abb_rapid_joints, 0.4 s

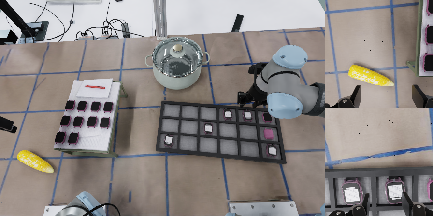R joints 75 -81 118 -127 -90 -7, 494 -365 100, 0 0 -100, -13 -99 0, 49. L joints -48 -74 -114 -82 90 46, 366 523 275, 0 0 -100, -8 -100 0, 74. Camera 178 -25 813, 41 4 -91, -2 -100 -5
T_ROB_R: MoveAbsJ [75.4,-81.5,118.3,-127.5,-90.0,-6.6], vmax, fine, tool0;
T_ROB_R: g_MoveTo 49.2;
T_ROB_L: MoveAbsJ [-47.7,-74.2,-113.5,-81.9,90.0,46.4], vmax, fine, tool0;
T_ROB_L: g_MoveTo 74.4;

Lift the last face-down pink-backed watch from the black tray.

T_ROB_R: MoveAbsJ [58.0,-89.7,135.2,-136.3,-89.8,-23.6], vmax, fine, tool0;
T_ROB_R: g_MoveTo 49.5;
